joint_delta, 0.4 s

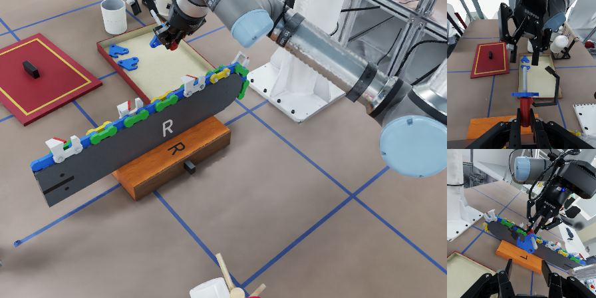R joints 47 -85 110 -15 128 -20, 404 -226 299, 15 79 -59, 88 16 44, 62. L joints -34 -144 -95 -105 -123 13, 414 -106 280, -3 -50 -87, -100 6 0, 20. Camera 936 621 904, -47 -46 -75, -75 66 7

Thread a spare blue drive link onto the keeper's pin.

R517495513498516505499 L500500500500500500480
